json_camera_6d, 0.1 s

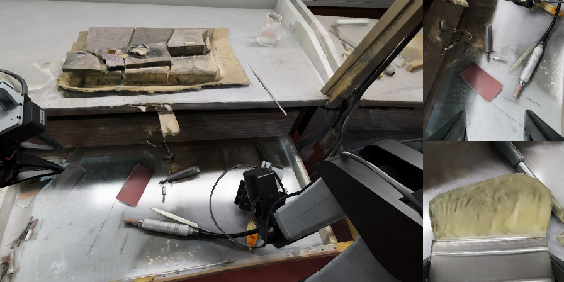R 135 148 664, 10 -8 99, 96 28 -8, 79. L -269 28 389, 57 23 79, 39 77 -51, 45. Camera 622, 10 -58 -81
{"right": {"position": [0.135, 0.148, 0.664], "rotation": [0.269, -0.958, -0.102, 0.958, 0.277, -0.078], "gripper": 0.079}, "left": {"position": [-0.269, 0.028, 0.389], "rotation": [0.724, -0.595, -0.349, 0.387, 0.769, -0.508], "gripper": 0.045}}

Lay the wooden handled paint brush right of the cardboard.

{"right": {"position": [0.134, 0.126, 0.659], "rotation": [0.243, -0.961, -0.134, 0.965, 0.254, -0.070], "gripper": 0.038}, "left": {"position": [-0.269, 0.028, 0.389], "rotation": [0.724, -0.596, -0.349, 0.387, 0.768, -0.510], "gripper": 0.046}}
